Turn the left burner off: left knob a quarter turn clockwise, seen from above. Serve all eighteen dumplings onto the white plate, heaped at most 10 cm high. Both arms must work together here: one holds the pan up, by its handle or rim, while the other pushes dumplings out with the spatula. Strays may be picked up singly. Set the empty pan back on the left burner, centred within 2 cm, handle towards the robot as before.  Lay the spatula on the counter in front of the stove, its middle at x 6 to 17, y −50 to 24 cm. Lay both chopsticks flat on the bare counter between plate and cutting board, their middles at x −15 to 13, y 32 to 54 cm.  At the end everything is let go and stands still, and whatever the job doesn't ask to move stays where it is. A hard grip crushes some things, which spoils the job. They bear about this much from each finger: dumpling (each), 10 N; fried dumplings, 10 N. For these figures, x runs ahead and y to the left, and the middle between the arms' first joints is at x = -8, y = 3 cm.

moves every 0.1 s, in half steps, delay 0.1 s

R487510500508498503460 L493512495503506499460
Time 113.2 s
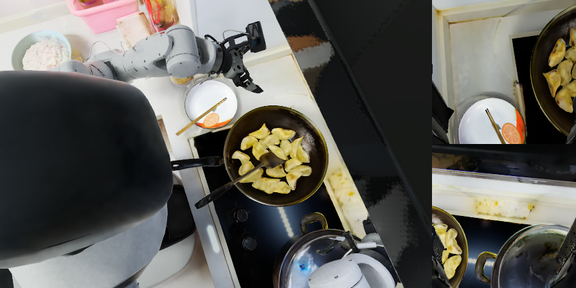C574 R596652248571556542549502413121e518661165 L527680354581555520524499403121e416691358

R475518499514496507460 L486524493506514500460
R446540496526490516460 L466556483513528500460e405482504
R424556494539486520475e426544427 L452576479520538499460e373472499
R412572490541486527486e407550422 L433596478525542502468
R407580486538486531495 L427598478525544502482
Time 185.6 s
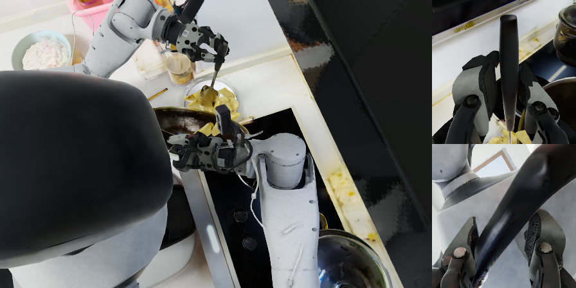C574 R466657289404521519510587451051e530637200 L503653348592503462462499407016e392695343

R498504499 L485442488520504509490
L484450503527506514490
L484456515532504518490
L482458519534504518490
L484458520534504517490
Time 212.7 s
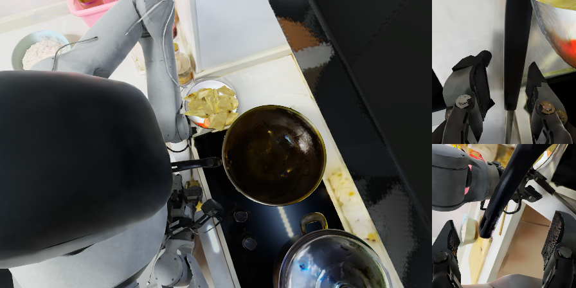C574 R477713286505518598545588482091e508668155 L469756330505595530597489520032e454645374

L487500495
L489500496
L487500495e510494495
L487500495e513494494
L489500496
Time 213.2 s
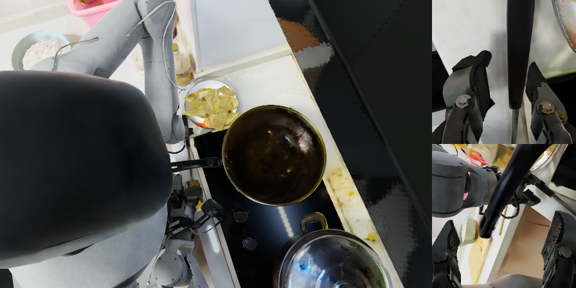C574 R477713286505518598545588482091e508668155 L466756329504595530597489520032e455645374

L489500496
L489500496
L487500495
L487500495
L487500495
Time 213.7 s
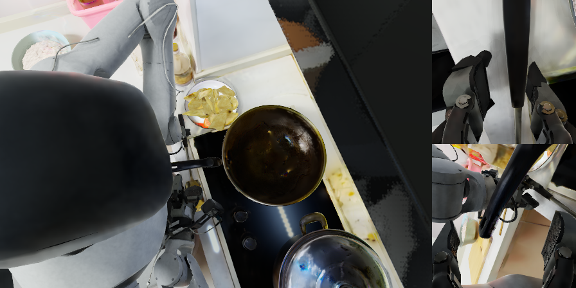C574 R477713286505518598545588482091e508668155 L464756328505595530597489520032e456645373

L492494497
L498490499e510484495
L503488503e512480496
L506488502
L504490501
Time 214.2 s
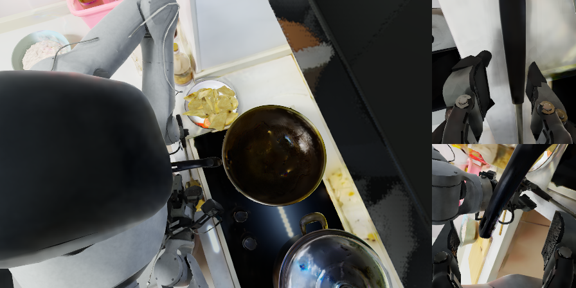C574 R477713286505518598545588482091e508668155 L463754327504595530597489520032e457644373

L502490501
L499488502
L499486502
L499486502
L501486503e508482496
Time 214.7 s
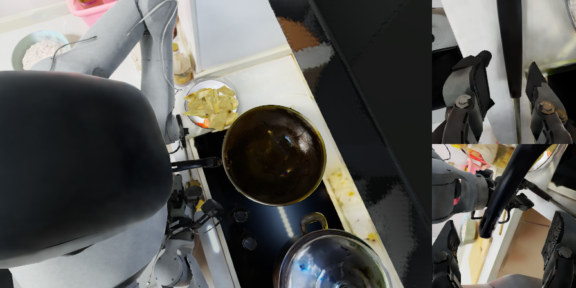C574 R477713286505518598545588482091e508668155 L463752327504595530598489519032e457642373

L502486501e510480495
L502486501
L500488500
L499492502
L501492503
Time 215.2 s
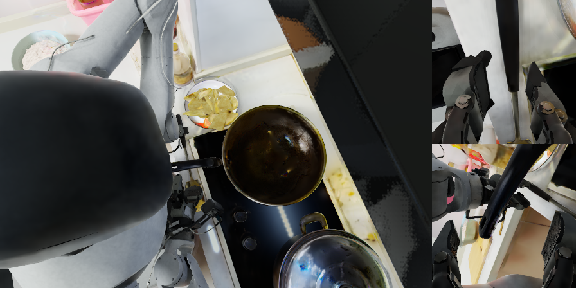C574 R477713286505518598545588482091e508668155 L463749327505595530598489519032e457638373

L499488502
L499486502e505482498
L502486501e508480496
L502486501
L500492500
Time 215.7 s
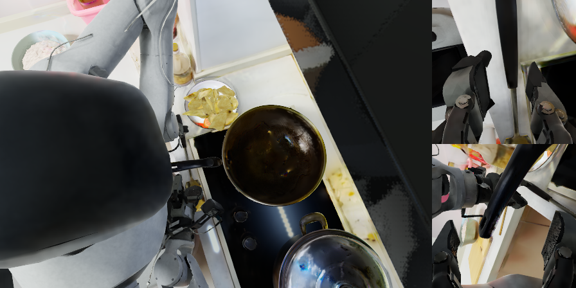C574 R477713286505518598545588482091e508668155 L463746327504595530598489519032e458636373

hold
hold
hold
hold
hold
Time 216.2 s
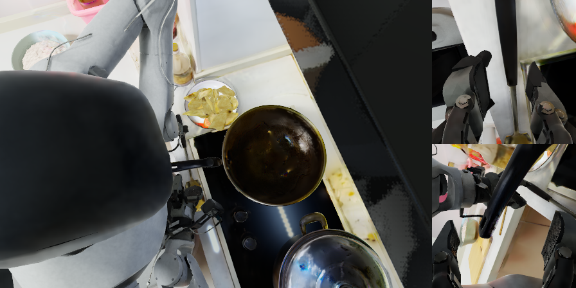C574 R477713286505518598545588482091e508668155 L463746327505595530598489519032e458635373

hold
hold
hold
hold
hold
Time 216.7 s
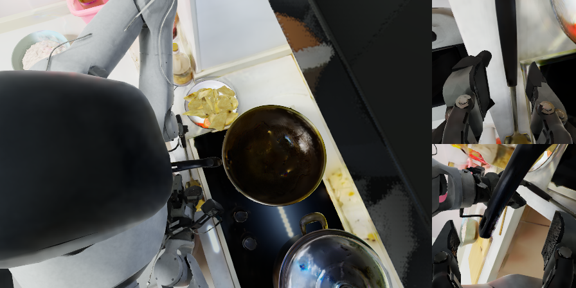C574 R477713286505518598545588482091e508668155 L463746327504595530598489519032e458635373

hold
hold
hold
hold
hold
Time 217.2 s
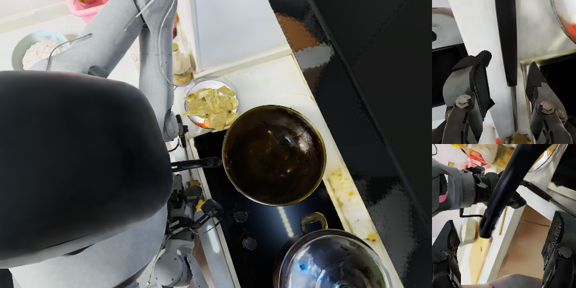C574 R477713286505518598545588482091e508668155 L463746327504595530597489519032e458635373

done
